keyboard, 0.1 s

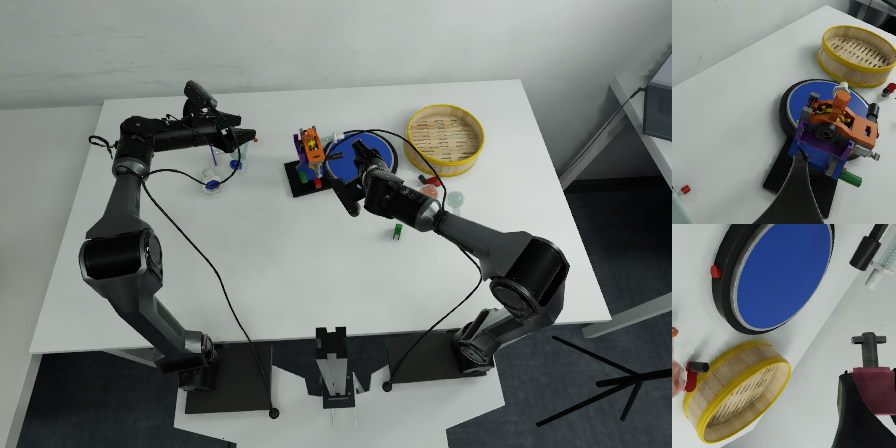R 66 703 521, -2 62 78, -54 -67 52, 22. L -215 658 585, 72 46 51, 63 -13 -77, 54. Camera 924, -1 89 46, 100 1 0

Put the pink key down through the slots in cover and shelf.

R> a8 w5 i1 q3 l3 x15
